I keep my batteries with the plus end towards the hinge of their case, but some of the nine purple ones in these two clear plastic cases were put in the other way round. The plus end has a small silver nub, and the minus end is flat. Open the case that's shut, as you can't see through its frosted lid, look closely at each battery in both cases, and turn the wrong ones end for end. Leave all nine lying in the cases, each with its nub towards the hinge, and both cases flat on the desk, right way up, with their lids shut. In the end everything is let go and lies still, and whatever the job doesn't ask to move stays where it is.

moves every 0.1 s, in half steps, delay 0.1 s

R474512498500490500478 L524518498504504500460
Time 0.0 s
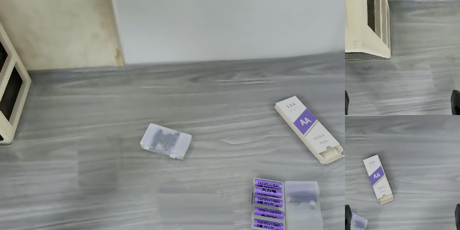C552 R590568343497589546600501505098 L419566331499589546600499503098

R448526497498480500478 L547538493510508501460
R446524494498480500488 L549536493510508501460
R440520494502478500500 L548528497518506501460
R438516496504478498500 L548526509524504502460
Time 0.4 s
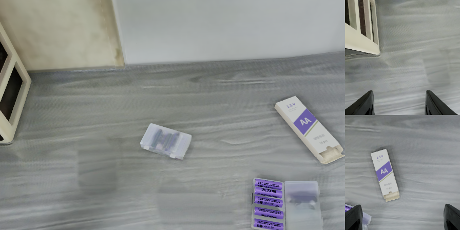C552 R583573342492590542599502515077 L427573328503589546600498496030

R426524493504474498500 L558542506522504501469
R444516496504480500500 L546526509520502499484
R446518496504482500500 L543522513522500499500
R440518498504480500500 L545526515524500500500
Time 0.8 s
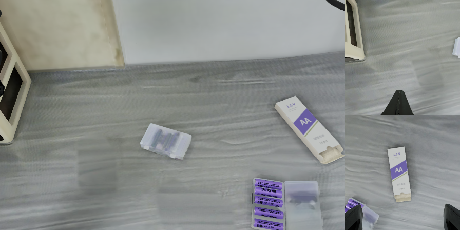C552 R572578342487591540596501529077 L436581327506586551600499490000

R424524495502474500500 L558540508524504500500
R442516496504480500500 L543526511520500499500
R446518498504480500500 L543522515522498497500
R440524498502478500500 L547524517524498496500
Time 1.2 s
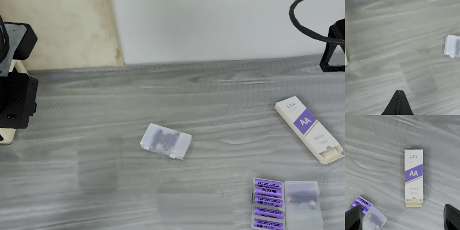C552 R561583341482591537591501542077 L446589325509582556599499484000

R426530497502474500500 L557538510524502496500
R442522498500480500500 L543524511522500495500
R442526502500480500500 L545520515524498496500
R438530502500478500500 L551520515526498494500
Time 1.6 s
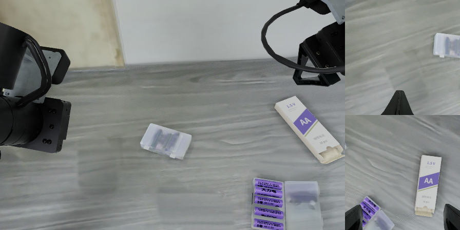C552 R551587340477591535585501553077 L455597324513579560598500479000

R424538499498472498500 L561534510524502494500
R440530500498478498500 L545522513522498493500
R440530502500478500500 L545518517525496492500
R438530500500476500500 L553520517525498492500
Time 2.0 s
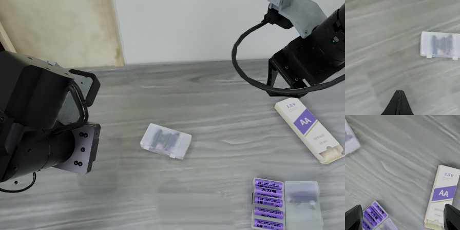C552 R541592339474592530577501563077 L464604322517575564596501473000

R424536497500470498500 L563534512525502492500
R438530498500474498500 L551522513521500491500
R438530498500474500500 L551520515523498489500
R434530496500472500500 L557520516525498488500
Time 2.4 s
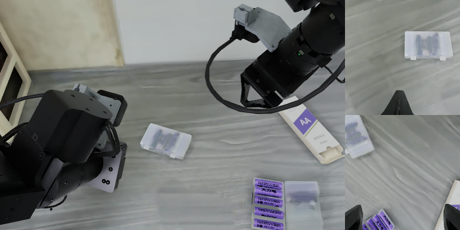C552 R531597339472592526569500572077 L473612321521571567595502468000

R420538493498468500500 L567528512525502488500
R434532494498472500500 L553520512521500489500
R432526496500472500500 L543506517521498487500
R426522499502470502500 L539498519521496485500
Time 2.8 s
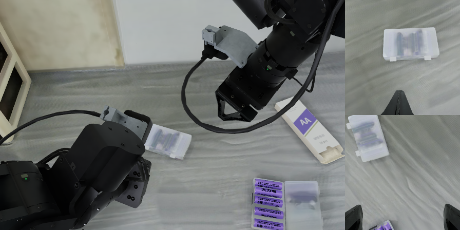C552 R522604338471593521559501581077 L482620320526566570593503463000

R410526498500466502500 L539506513519498487500
R430516499502472504500 L529504510515498491500
R436518502502476504500 L515492511513496491500
R440520502502478504500 L507482514511494491500
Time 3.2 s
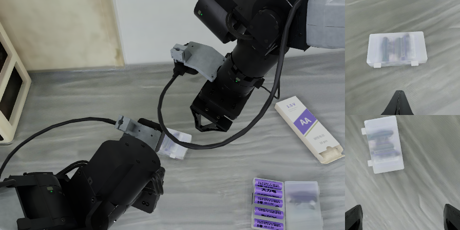C552 R512609337469594516548501588077 L487622320529562573592502462000

R436526502502478504500 L501486510509494493500
R440528500500478504500 L497492508506494496500
R452518499500482504500 L498494506506494498500
R462512504502488504500 L496496506506496498500
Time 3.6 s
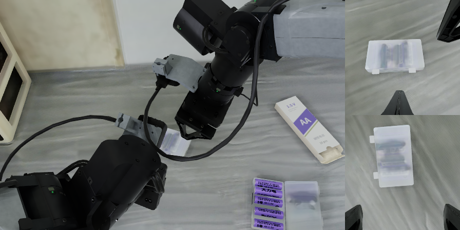C552 R504616337469594513540501592077 L487621321529560574593501463000

R468510504502490504500 L498496504504496498500
R474512502502492504500 L496496504504496498500
R478512503500494504500 L496496506
R480514501500494504500 L496496506
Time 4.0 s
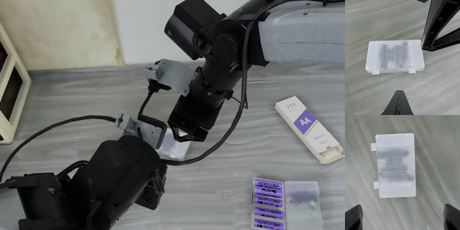C552 R502618338467594514538500592077 L487621321530560574593501463000

R482516497 L496496504
R484520495 L496496504
R487520491496494500500 L496496506
R491518489496496500500 L496496506
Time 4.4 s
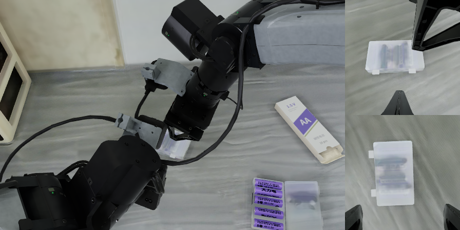C552 R500619340466593515538499592077 L487621321530560574593501463000

R493514489496496498500 L496496504
R495512490496496500500 L496496504
R497510490496496500500 L496496504
R497510490496496498500 L496496506
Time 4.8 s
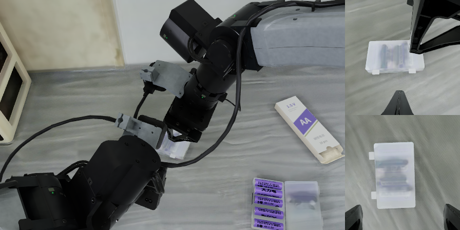C552 R499619339466593515538499593077 L487621321530560574593501463000

R497510490496496498500 L496496506
R499510490496496498500 L496496506
R499510490494496498500 L496496504
R497510490496496498500 L498496504
R497510490496496498500 L496498504
R499510490496496498500 L496498504
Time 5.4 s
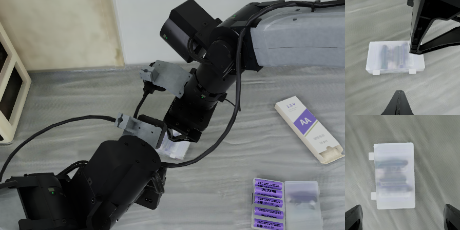C552 R499619339466593515538499593077 L487621321529560575593501463000

R497510490496496498500 L496498504
R497510490494496498500 L496498504
R487524491496496498500 L494512504
R476538492496494498500 L490524501
R468548494496494500500 L488536501
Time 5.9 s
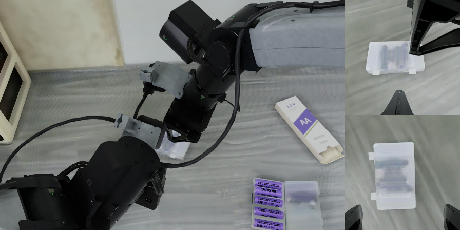C552 R498621339466593514537500593077 L487622321529560575593501463000

R466548494 L490534501
R472534496 L496520504504496496500
R478528497 L499512508506496494500
R484528497 L499508508506496494500
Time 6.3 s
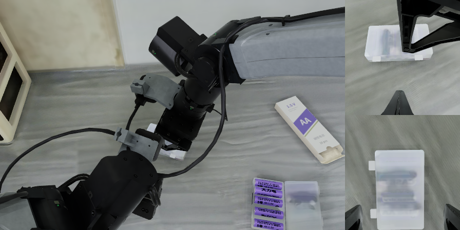C552 R495627339466593513535500594077 L485628320529561574593502463000

R486528497 L496510506504496496500
R488530495 L494510506504496496500
R490526493 L496504506504496496500
R492526493 L496502506504496498500
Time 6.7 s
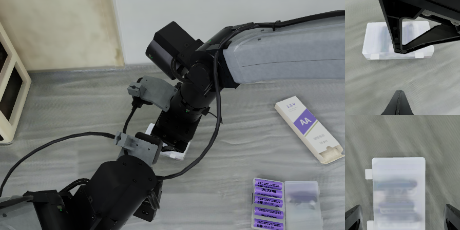C552 R493629340465593514536500593077 L485631320529560575593501463000

R493526491 L497498508504496498500
R491530491 L497498508
R495526492 L496498506
R497520492 L496498506
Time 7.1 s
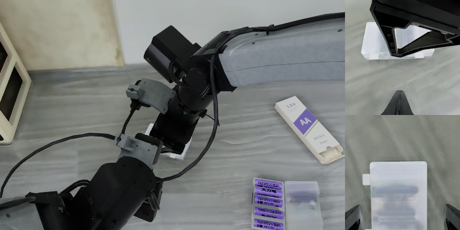C552 R492632341465593514535500594077 L485631320529560575593501463000

R499514490 L494498506
R499514490 L494498506
R499514490 L494498506
R501514490 L494498506
R501514490 L494498506
R501514490 L494498504
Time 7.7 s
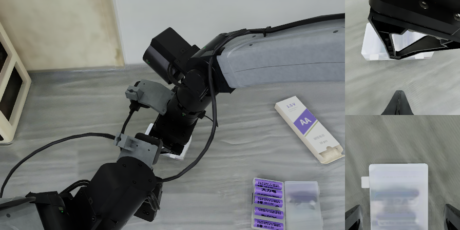C552 R492632341465593514536500593077 L485631320529559575593501463000

R501514490496498496500 L496500504
R501514488496498496500 L496500502
R501514490496500496500
R501514490
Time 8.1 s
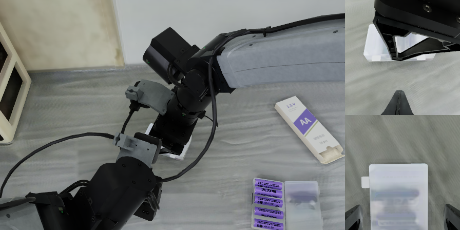C552 R492632340465593514536499593077 L485630321528559576593501464000

R501514490
R501514490
R503514490496500496500
R503516490
R503516490
R503516490
R503514492
R501514492
R501512492
R503510492
R502510494
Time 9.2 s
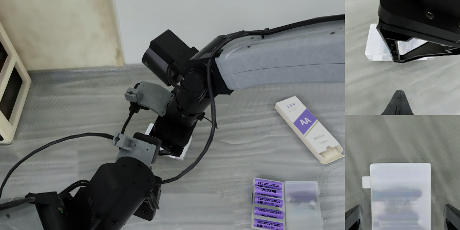C552 R492633340466593513536500593077 L485630321528559576594501465000

R502510494
R502510494
R502510494
R502508494
R502508494
R502506494
R502506496
R502504496
R502504496
R502504496
R502504496
R502504496
R502504496
R502504496
R502504496
R502504496
R502502498
hold
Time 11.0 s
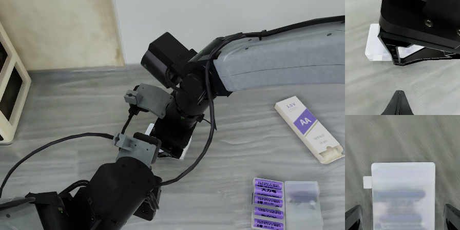C552 R492634340466593513536500593077 L485630321528559576594501465000

hold
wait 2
R500498500500500500495
R500498500500500502495
R500498502500500502494
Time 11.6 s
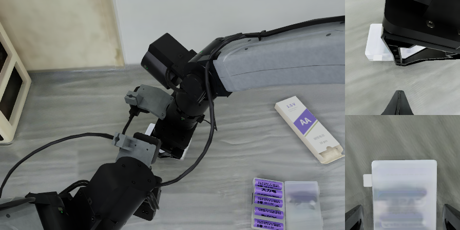C552 R492634339467594512536500593072 L485630321528559576594501465000

R500498502500500502494
R498498502500500502494
R498498502500500502494
R498498502500500502494
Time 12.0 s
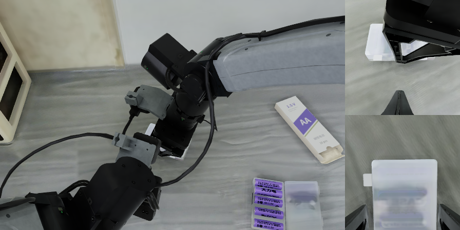C552 R492634339467594512536500593064 L485630321528559576594501465000

R498498502500500502494
R498498502500500502494
R498498502500500502494
R498498500500500502494
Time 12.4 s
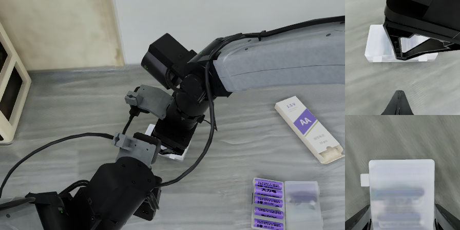C552 R492634339467594512536500593057 L485630321528559576594501465000

R498498500500500502495
R498498500500500502495
R498496502494500504507
R498494502488500505500
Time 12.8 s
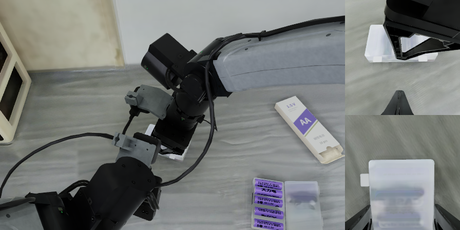C552 R492634339467594512536500593057 L485630321528559576594501465000

R498490500477498511500
R498486500467498514500
R498484500459498515500
R498482502455498517500
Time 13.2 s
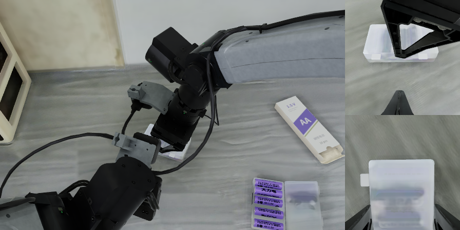C552 R492633340462593501536514592057 L485630321528559576594501465000

R500484500453496519500
R502484494451496519500
R503484492451494519500
R503484492451494519500
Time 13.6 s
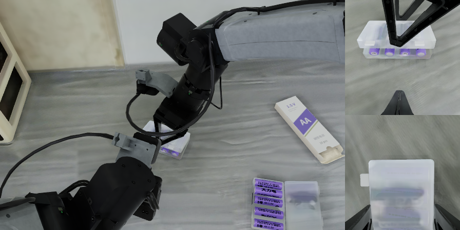C552 R491631342454587481535538586057 L485630321528559576594501465000

R505484490449494521500
R507486490449494521500
R505486490453494519500
R505488488459496517500
